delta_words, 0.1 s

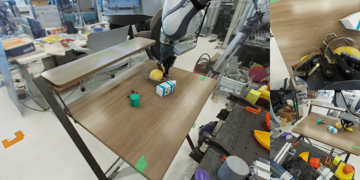R 160 374 671, 0 100 1, -71 0 -70, 19. Camera 401, 0 58 81, 100 -1 0

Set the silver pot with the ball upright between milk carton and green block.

R right 0 tipaway 0 open 1
